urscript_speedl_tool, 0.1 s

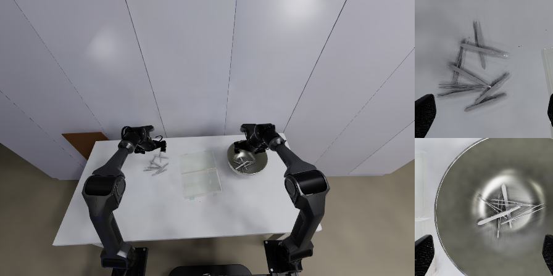R 178 752 513, -17 96 22, 98 14 12, 100. L -281 764 532, 5 96 26, 100 -6 3, 100. Camera 913, -1 78 62, 100 1 0

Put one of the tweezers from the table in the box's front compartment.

speedl(in_tool([-0.004, 0.019, 0.012, -0.12, -0.05, -0.03]), a=5) # right
rq_move(0) # right
speedl(in_tool([0.012, -0.028, 0.027, 0.07, -0.08, 0.00]), a=5) # left
rq_move(0) # left
